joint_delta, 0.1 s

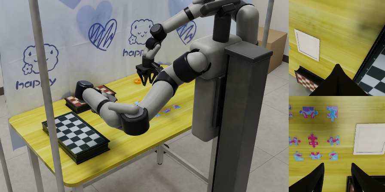R joints -90 20 -97 -86 -16 -28 -53, 387 12 164, 1 1 -100, 0 100 1, 39. L joints 44 78 56 -124 -26 -72 -48, 303 294 127, 19 -39 -90, -17 89 -42, 0. Camera -818 1024 969, 67 -55 -49, -64 -77 0

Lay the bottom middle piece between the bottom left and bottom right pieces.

R501498500506507488491501 L500500498499493498501500
